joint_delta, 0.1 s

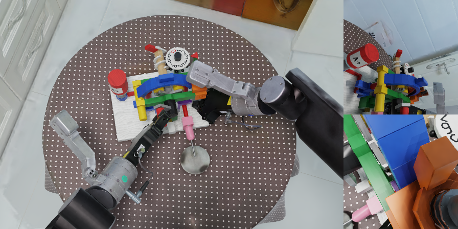R joints 64 35 -89 -69 45 18 35, 504 -43 25, 19 63 -75, 96 -27 1, 0. L joints 7 22 31 -122 -84 2 33, 423 37 154, 84 -42 -36, 12 -49 86, 16. Camera 123 -6 1075, 32 2 -95, 6 -100 0

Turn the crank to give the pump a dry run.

R496499494502499506501500 L494494505499500503507484
